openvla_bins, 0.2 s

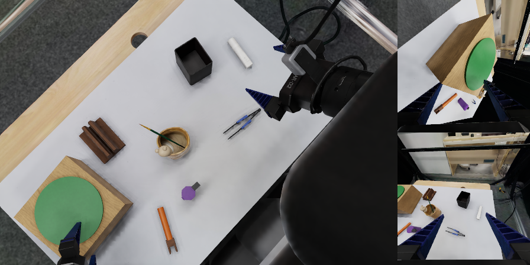R 129 -126 792, -70 -35 63, 55 -82 15, 103. L -245 238 858, -14 -53 84, -15 -83 -54, 103. Camera 995, 0 -16 -99

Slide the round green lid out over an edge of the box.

128 128 128 128 128 128 255 128 129 135 128 128 128 255
